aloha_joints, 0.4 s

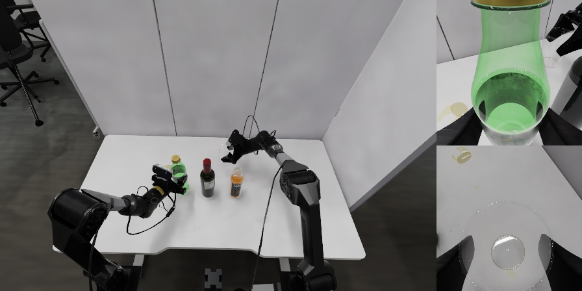R joints 13 138 -110 47 51 -81, 509 -49 100, 22 68 -71, 94 -34 -4, 71. L joints -25 96 -26 0 -43 0, 360 149 135, 83 -37 -41, -41 -91 0, 55. Camera -120 -18 898, 65 1 -76, 3 -100 1
[-0.440, 1.675, -0.450, 0.002, -0.744, 0.003, 0.55, 0.229, 2.406, -1.915, 0.815, 0.893, -1.412, 0.71]

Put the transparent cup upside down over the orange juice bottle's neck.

[-0.442, 1.680, -0.445, 0.002, -0.754, 0.007, 0.36, 0.229, 2.405, -1.919, 0.812, 0.893, -1.413, 0.68]
